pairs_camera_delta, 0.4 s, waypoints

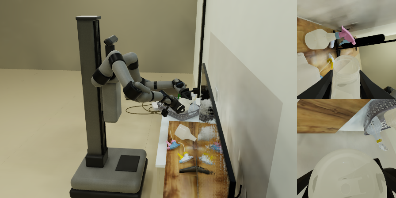R 213 57 1856, 56 33 76, -53 -56 64, 83. L 292 15 1877, 31 51 -80, -19 -79 -58, 35. Base. Camera 892, 0 -94 -34

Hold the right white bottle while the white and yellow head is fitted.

R: position x=+0 y=+1 z=+0 grip=+7 | L: position x=-1 y=+1 z=-2 rotation rx=+0.4 ry=+0.0 rz=+0.0 grip=-35 | base forward=+0 left=+0 turn_left=+0.0
